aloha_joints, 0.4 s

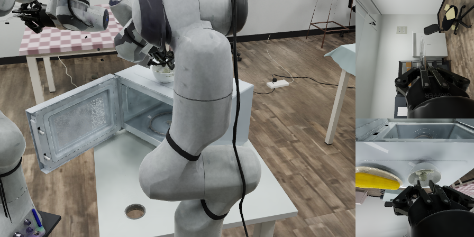R joints 24 2 9 -119 -45 134 85, 579 -3 317, 54 -25 -80, 41 91 0, 35. L joints -28 -5 25 -126 89 86 147, 497 525 478, -2 100 -1, 0 -1 -100, 9. Camera -612 -411 852, 82 25 -52, 30 -95 0
[-0.488, -0.079, 0.437, -2.201, 1.545, 1.503, 2.559, 0.10, 0.412, 0.040, 0.164, -2.076, -0.783, 2.334, 1.475, 0.40]

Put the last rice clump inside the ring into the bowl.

[-0.488, -0.079, 0.437, -2.201, 1.545, 1.503, 2.559, 0.00, 0.418, 0.033, 0.160, -2.082, -0.785, 2.331, 1.479, 0.40]
